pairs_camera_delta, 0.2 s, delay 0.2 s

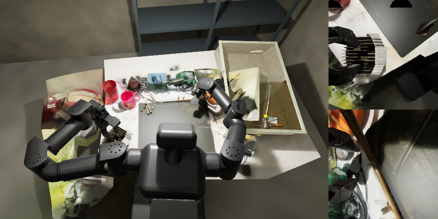R 267 -131 1501, 17 8 98, -91 -37 18, 70. L -317 139 1175, 10 54 83, -55 73 -41, 49. Camera 1275, 0 -47 -88

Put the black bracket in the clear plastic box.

R: position x=+0 y=+2 z=+7 rotation rx=-0.2 ry=+0.0 rz=-0.1 grip=+1 | L: rotation rx=+0.1 ry=+0.0 rz=+0.0
